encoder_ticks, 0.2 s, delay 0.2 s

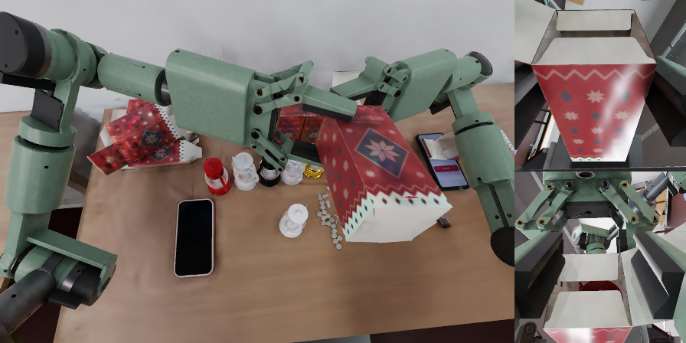R joints 139 -99 -66 -54 91 112 26, 395 -2 308, -43 89 17, -28 5 -96, 44. L joints 46 90 -81 -90 -104 80 -55, 347 14 331, -38 -92 2, 27 -9 96, 56. Camera 201 106 551, 43 -2 -90, -3 -100 0
3630,923,1298,1437,3084,3321,2340,44,2573,3076,1122,1020,870,2959,1423,56

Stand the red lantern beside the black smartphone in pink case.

3582,906,1283,1426,3141,3294,2433,45,2611,3082,1122,993,858,2918,1309,45
